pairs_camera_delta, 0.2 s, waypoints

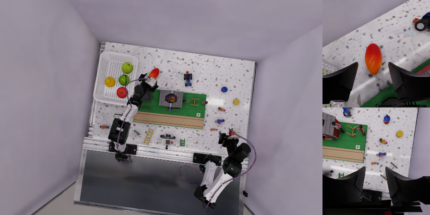R 385 157 1184, -1 -73 68, 100 -2 0, 52. L -70 -202 1367, 51 -78 37, 80 59 14, 84. Camera 1429, -1 -4 -100

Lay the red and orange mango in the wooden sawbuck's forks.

R: position x=+0 y=+0 z=+0 rotation rx=+0.0 ry=+0.0 rz=-0.1 grip=+1 | L: position x=+5 y=-14 z=+14 rotation rx=-0.1 ry=-0.2 rz=-3.1 grip=-1
